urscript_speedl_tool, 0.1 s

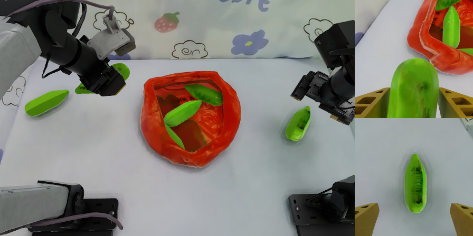R 361 521 309, 17 96 22, 82 -1 -58, 80. L -137 456 340, 35 89 28, 62 0 -78, 50. Camera 644, 2 89 46, 100 -3 0

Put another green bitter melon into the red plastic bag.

speedl(in_tool([-0.003, -0.005, 0.002, 0.00, 0.00, 0.00]), a=5) # right
rq_move(37) # right
speedl(in_tool([0.011, 0.043, 0.003, 0.12, 0.00, -0.15]), a=5) # left
rq_move(149) # left
